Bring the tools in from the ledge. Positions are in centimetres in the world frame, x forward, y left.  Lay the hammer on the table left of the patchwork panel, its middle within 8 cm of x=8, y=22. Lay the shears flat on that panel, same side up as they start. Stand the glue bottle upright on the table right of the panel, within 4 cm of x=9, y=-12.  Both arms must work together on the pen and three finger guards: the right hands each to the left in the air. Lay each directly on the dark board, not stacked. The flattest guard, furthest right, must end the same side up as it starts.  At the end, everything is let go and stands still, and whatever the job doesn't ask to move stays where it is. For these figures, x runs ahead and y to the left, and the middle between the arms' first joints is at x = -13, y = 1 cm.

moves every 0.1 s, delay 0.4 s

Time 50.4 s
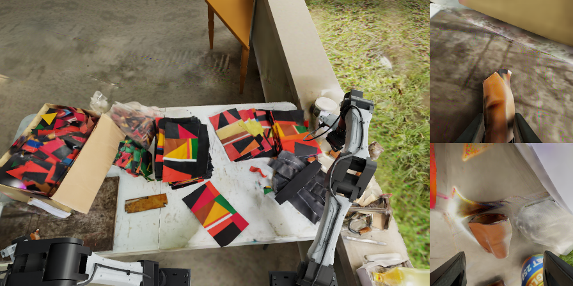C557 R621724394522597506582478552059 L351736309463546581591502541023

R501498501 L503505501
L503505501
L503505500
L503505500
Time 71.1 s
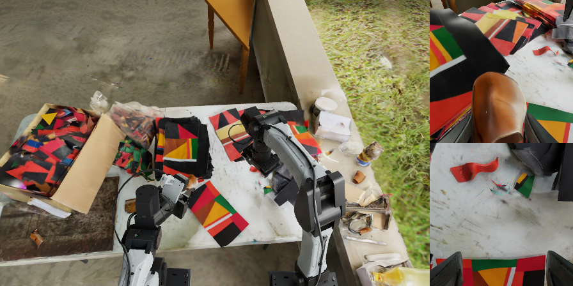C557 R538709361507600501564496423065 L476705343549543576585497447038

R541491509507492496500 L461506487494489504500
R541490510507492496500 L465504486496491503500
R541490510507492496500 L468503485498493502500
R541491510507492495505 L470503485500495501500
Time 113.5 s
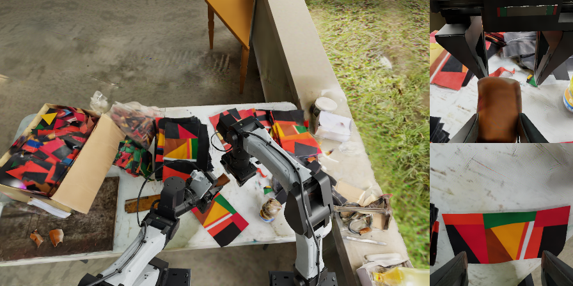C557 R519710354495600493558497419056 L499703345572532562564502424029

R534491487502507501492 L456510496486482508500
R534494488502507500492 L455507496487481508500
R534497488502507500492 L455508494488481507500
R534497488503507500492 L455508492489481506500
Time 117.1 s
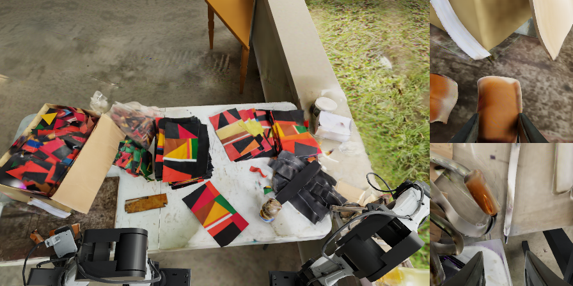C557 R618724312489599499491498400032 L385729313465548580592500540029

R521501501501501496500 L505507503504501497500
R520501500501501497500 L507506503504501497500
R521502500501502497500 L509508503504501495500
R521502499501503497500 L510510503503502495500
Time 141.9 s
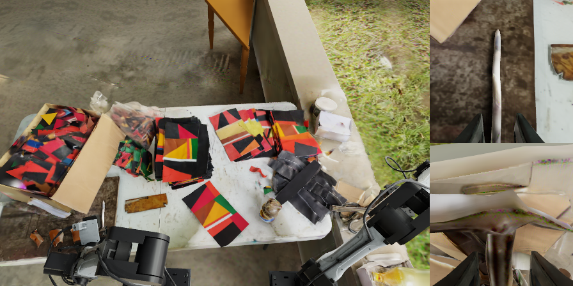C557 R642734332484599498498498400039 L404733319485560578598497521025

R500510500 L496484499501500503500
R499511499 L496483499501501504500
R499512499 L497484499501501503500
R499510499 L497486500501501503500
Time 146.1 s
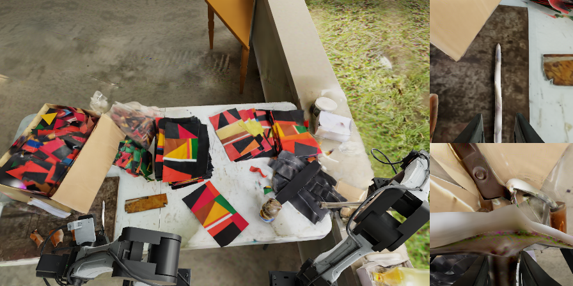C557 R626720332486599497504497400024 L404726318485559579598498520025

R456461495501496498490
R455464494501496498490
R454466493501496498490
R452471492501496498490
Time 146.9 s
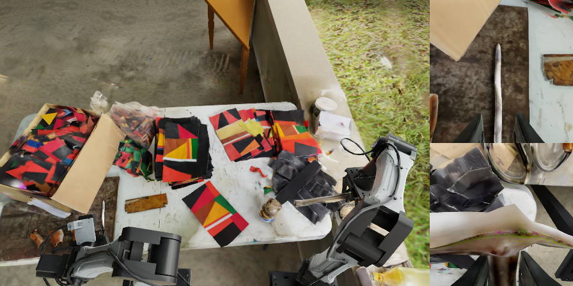C557 R599705334489599496517498401024 L404726318485559579598498520025

R455485493502498498490
R455486493502498498490
R456486493502498498490
R457487494503498498490
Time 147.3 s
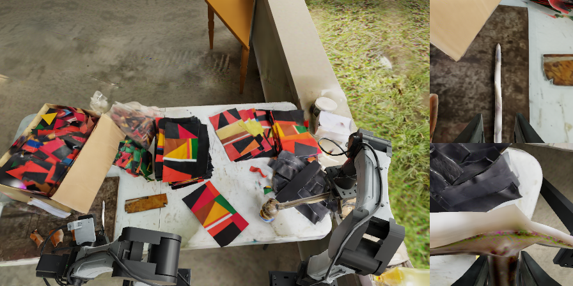C557 R585704333490599493523496403024 L404726318485559579598498520025

R457487494503499498490
R458488494503499499490
R458487496504499499490
R459488497504499499490
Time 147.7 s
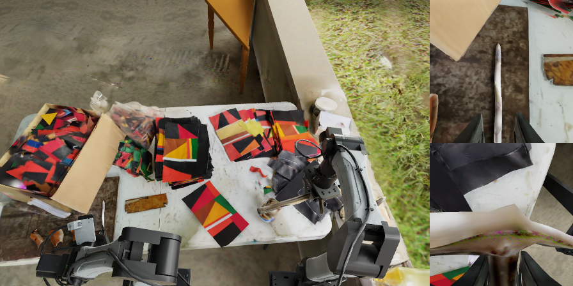C557 R570703333492599492530495405024 L404726318485559579598498520025

R458488498504499499490
R458488500504498500490
R458488503504498500490
R457487505505498500490
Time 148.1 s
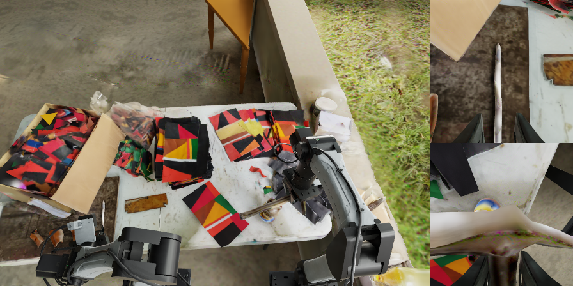C557 R554703331494599490536493407024 L404726318485559579598498520025

R456486506506498501490
R456485505506498501490
R457485505505498501490
R456485505505498501490
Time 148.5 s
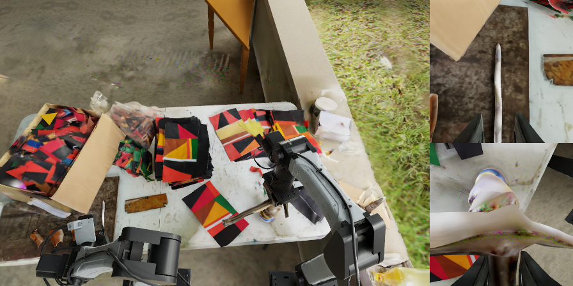C557 R542704330497599488541490409024 L404726318485559579598498520025

R456485504505498501490
R457485503505497501490
R457485502505497501490
R458485502504497501490
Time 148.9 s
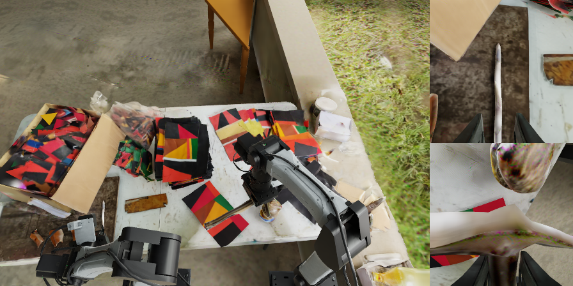C557 R528705330499599488546490412024 L404726318485559579598498520025

R459485501504497501490
R460484500503496501490
R460483498503496501490
R460483498504495503490
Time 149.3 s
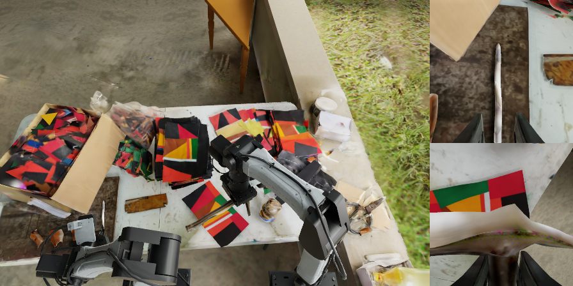C557 R513705331500599489551491414024 L404726318485559579598498520025

R461483497505495504490
R462483497505495505490
R460482498506495505490
R459482498506495507490
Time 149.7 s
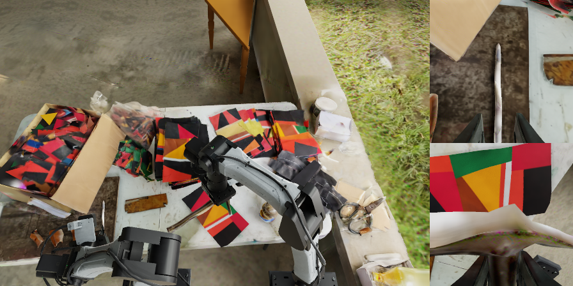C557 R498706332500600491555492417024 L404726318485559579598498520025

R458483498507495507490
R460486497506495507490
R459489499506495507490
R467500499504496504490
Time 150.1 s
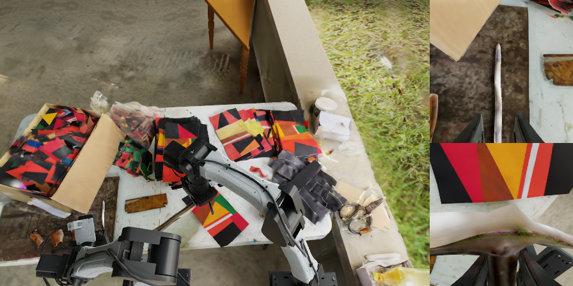C557 R483707331497600494561497421024 L404726318485559579598498520025

R475509499502497501490
R486517498500498497490
R491520499499499496490
R495521499499499495490
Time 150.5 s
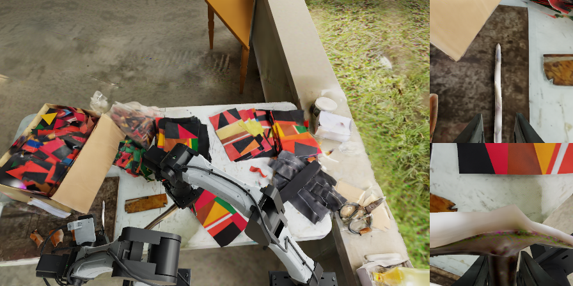C557 R471709331494600496565501424024 L404726318485559579598498520025

R495520500499499496490
R495519500
R494516501503499502490
R495509500504499503490
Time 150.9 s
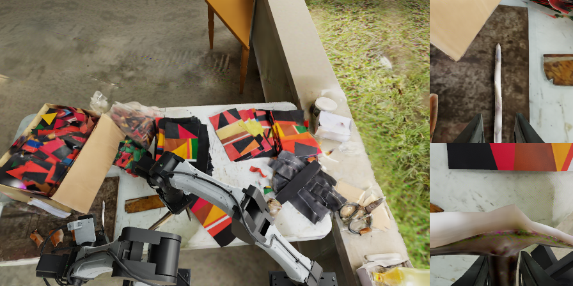C557 R468722330502600491566492425024 L404726318485559579598498520025

R493502501505499505490
R490495503505499506490
R491492502505499506490
R491488502505499506490
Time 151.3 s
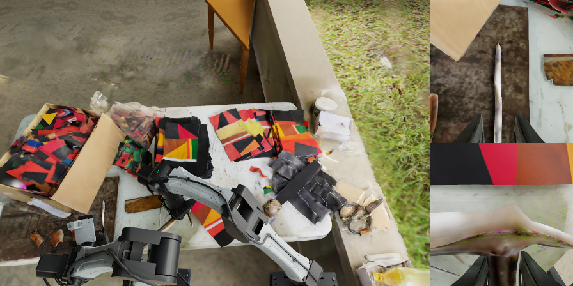C557 R469735330509599487565485425024 L404726318485559579598498520025

R493488501504499505490
R493490501504499504490
R493493501504499504490
R493496501504499504490
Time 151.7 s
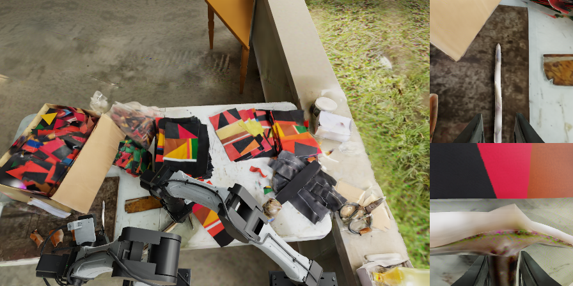C557 R468742330508599488565486425024 L404726318485559579598498520025

R493499501503499503490
R493498501503499503490
R494498501503499503490
R494498500503499503490
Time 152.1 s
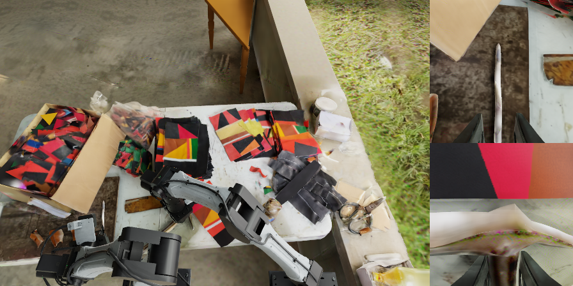C557 R468742330507599489565487425024 L404726318485559579598498520025

R495498500502499502490
R494498500502499502490
R494498500502499502490
R494498500502499502490
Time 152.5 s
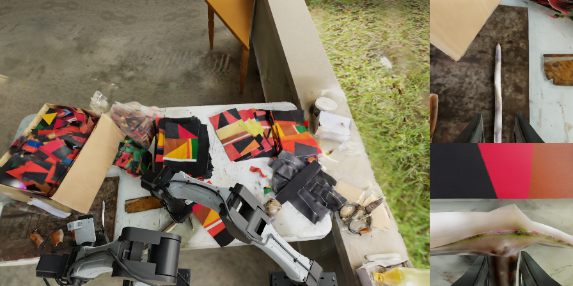C557 R468742330506599489565488425024 L404726318485559579598498520025

R495498500
R495498500
R495498500
R496498500
R496498500
R497498500
R498498500
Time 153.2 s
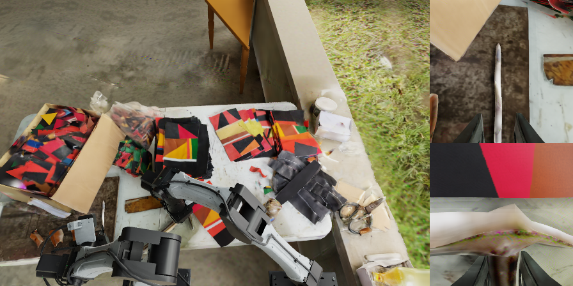C557 R468742330505599490565489425024 L404726318485559579598498520025

R498498500
R498498500
R498498500501499501518
R498498500501499501518
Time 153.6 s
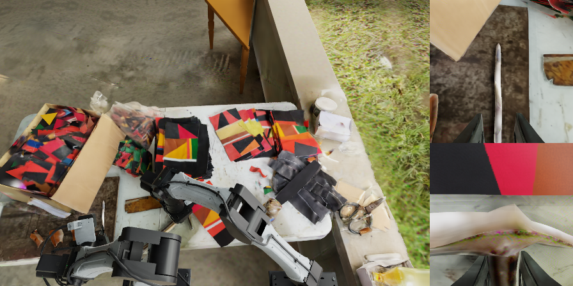C557 R468742330505599491565490425024 L404726318485559579598498520025

R498498500501499501516
R503496499
R506496500
R507496500
R507482500
R506469500
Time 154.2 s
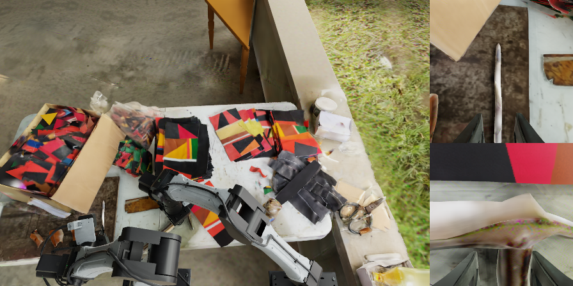C557 R465742330502600492567493426040 L404726318485559579598498520025

R506456501
R508450502501501500500
R522455500501501498500
R533460500501501497500
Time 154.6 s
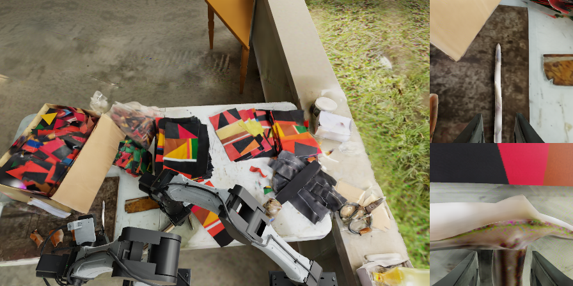C557 R466741329504600491566491426040 L404726318485559579598498520025

R542468501502501496500
R547476503502501496500
R547482504503501496500
R544484505503500497500
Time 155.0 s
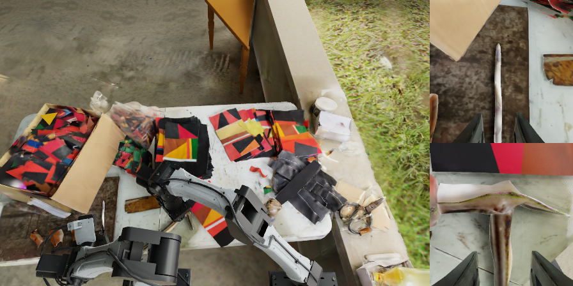C557 R469728329503600493566492426040 L404726318485559579598498520025

R540484507504500498505
R539484508505500499505
R539485508505500499500
R540485507505500498500
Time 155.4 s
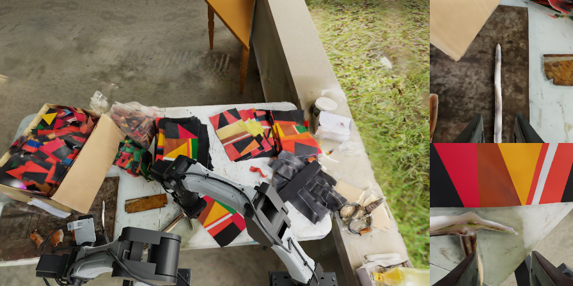C557 R482722329508599493564489424040 L404726318485559579598498520025

R540485507505500498500
R541485507505500498500
R542485506504499498500
R542485506504499497500
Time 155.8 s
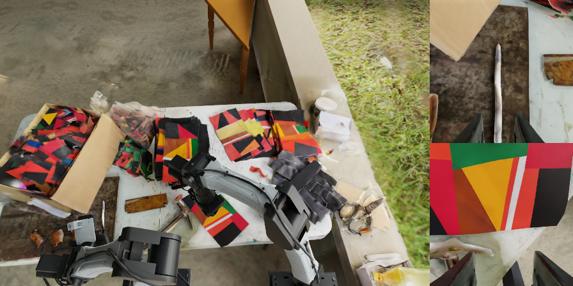C557 R497717330511599496563490423044 L404726318485559579598498520025

R542486505504499497505
R544487504503499496505
R545488502503499495500
R546488502503499495500
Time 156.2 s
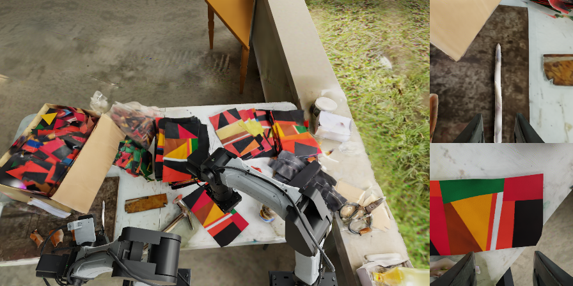C557 R509712331513599500562492422044 L404726318485559579598498520025

R547490501503499495500
R547492502502499495500
R547495502502499495500
R547497502502498495500
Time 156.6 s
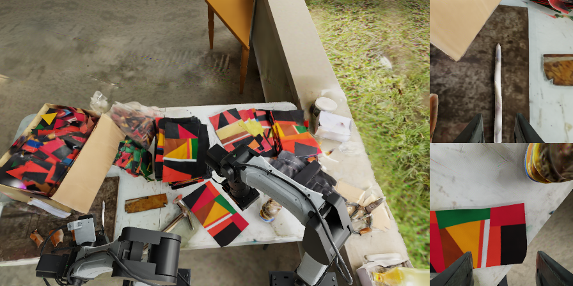C557 R521708333515599504560494421048 L404726318485559579598498520025

R546498502503498495500
R545498503504498495500
R544498505504498495500
R544499506504497495500
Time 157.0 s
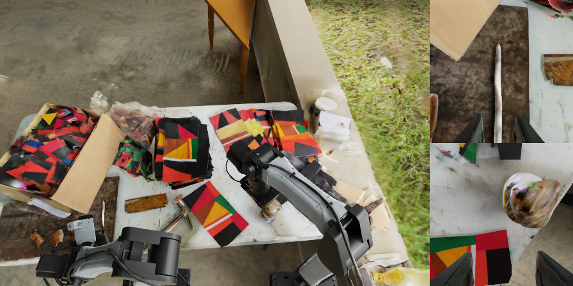C557 R536706333518598506559494419048 L404726318485559579598498520025

R543501507504497496500
R543503507504497496500
R543505508505497496500
R542507509505497496500
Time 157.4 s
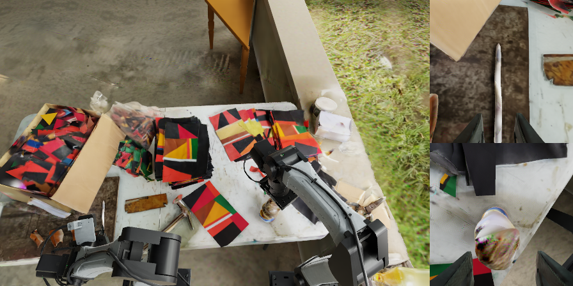C557 R551705333522597507557493418048 L404726318485559579598498520025

R542507509505496495500
R542507510505496495500
R542507511506496495500
R543507512506496495500
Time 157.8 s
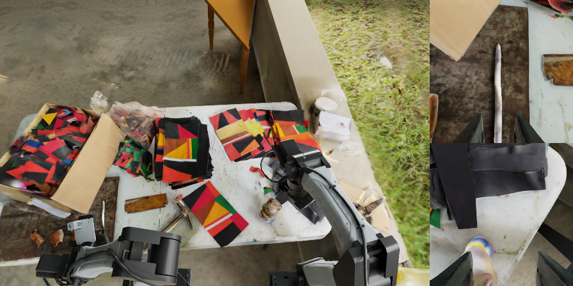C557 R567707333526596509555493417048 L404726318485559579598498520025

R543507512506496495500
R543506513506496495500
R544506513507496495500
R544506513507496495500
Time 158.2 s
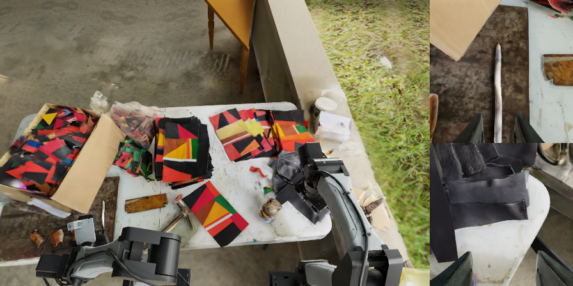C557 R579710333528595510554493416048 L404726318485559579598498520025

R544506514507495495500
R543506515507495496500
R543507516507495496500
R543509516507495496500
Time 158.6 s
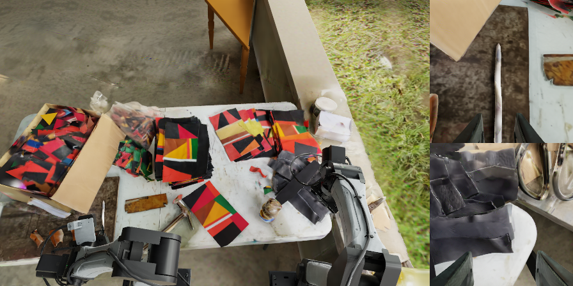C557 R593713333532594512552493415048 L404726318485559579598498520025

R543510516507495496500
R544509516507496496500
R546509517507496496500
R545508516507496496500
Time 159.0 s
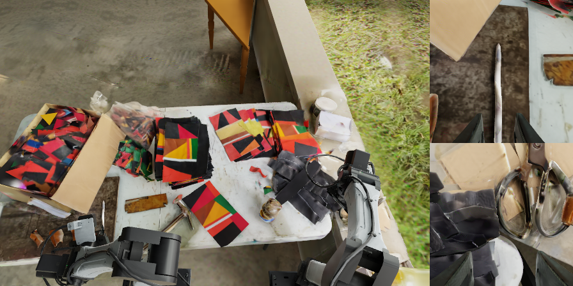C557 R607715333536592515551494414048 L404726318485559579598498520025

R534504516507496496500
R531500517508496496500
R529498518508496495500
R530499516508497496500
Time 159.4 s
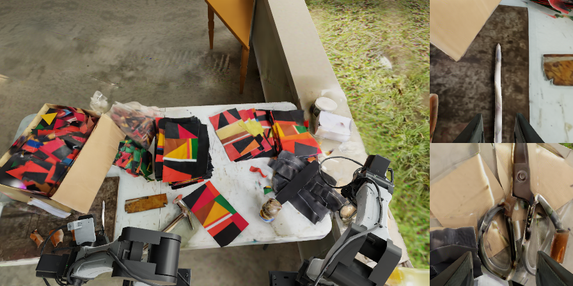C557 R619719334537591516551494414048 L404726318485559579598498520025

R528498516507497496500
R526496516507497496500
R524494516507498496500
R523493516507498495500
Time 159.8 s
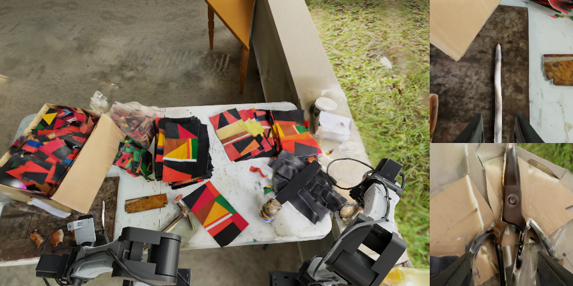C557 R627722334538591518551495414048 L404726318485559579598498520025

R522493515507498496500
R521493515507498496500
R521493514507499496500
R519493514507499496500
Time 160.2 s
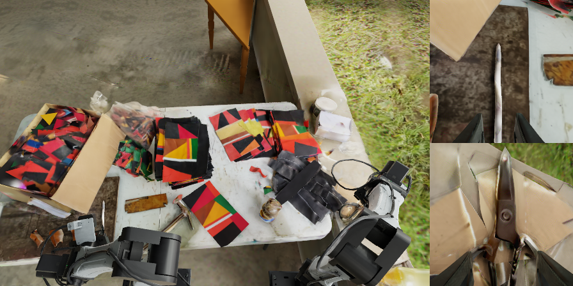C557 R631724335539590519552496415048 L404726318485559579598498520025

R516492514506499496500
R515492514506498496500
R513492514506498497500
R513492513506499497500
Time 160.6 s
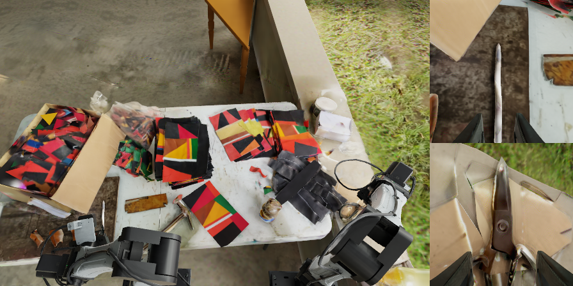C557 R634724335539590520552496415048 L404726318485559579598498520025

R513492513505499497500
R513493512505499497500
R510494511505499497500
R506496506503499498500
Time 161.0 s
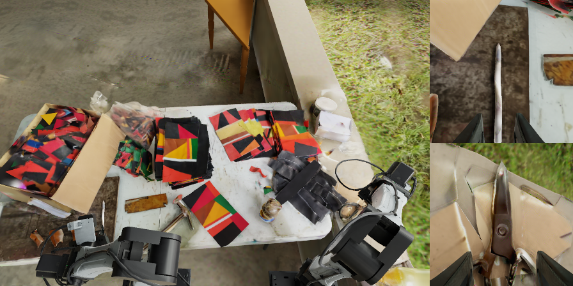C557 R635724335540589521552497415048 L404726318485559579598498520025

R503498504
R501499502
hold
hold
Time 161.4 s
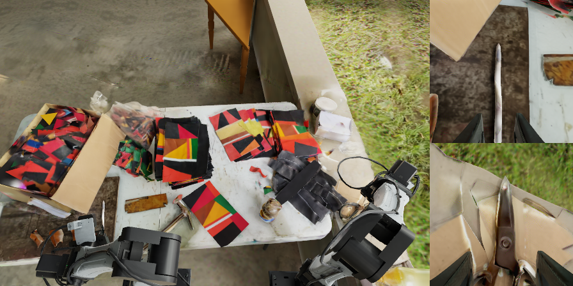C557 R637723338542588524553499415048 L404726318485559579598498520025

hold
R503506498500501500500
R506512497
R508518497500502501500
